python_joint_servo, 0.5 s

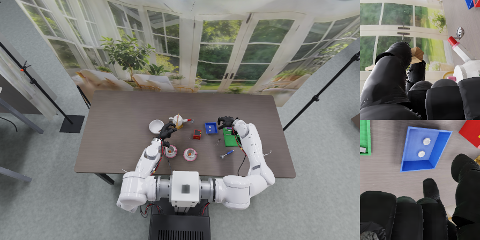R joints -64 -45 61 -72 -18 -14 35, 527 -264 123, -12 81 -57, -94 10 32, 31, tips 8 -121 197, 12 -166 193, -3 -123 118, 10 -123 107, 24 -121 99. L joints 98 -74 -72 -94 -11 -5 -3, 474 58 193, 33 -87 38, 84 9 -54, 8, tips -14 128 193, -15 146 188, -28 122 116, -12 121 111, 6 120 103. Camera -155 36 1408, 49 -1 -87, 2 -100 2
right.servo_j([-1.120, -0.782, 1.065, -1.265, -0.309, -0.250, 0.608])
right.gripper.move(0.031)
right.move_thumb(0.008, -0.121, 0.197)
right.move_index(0.012, -0.166, 0.193)
right.move_middle(-0.003, -0.123, 0.118)
right.move_ring(0.010, -0.123, 0.107)
right.move_little(0.024, -0.121, 0.099)
left.servo_j([1.707, -1.293, -1.264, -1.634, -0.194, -0.088, -0.052])
left.gripper.move(0.008)
left.move_thumb(-0.014, 0.128, 0.193)
left.move_index(-0.015, 0.146, 0.188)
left.move_middle(-0.028, 0.122, 0.116)
left.move_ring(-0.012, 0.121, 0.111)
left.move_little(0.006, 0.120, 0.103)

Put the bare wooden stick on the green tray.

right.servo_j([-1.131, -0.850, 1.117, -1.390, -0.137, 0.005, 0.712])
right.gripper.move(0.029)
left.servo_j([1.720, -1.450, -1.240, -1.588, -0.286, -0.111, -0.005])
left.gripper.move(0.000)
left.move_thumb(-0.014, 0.129, 0.193)
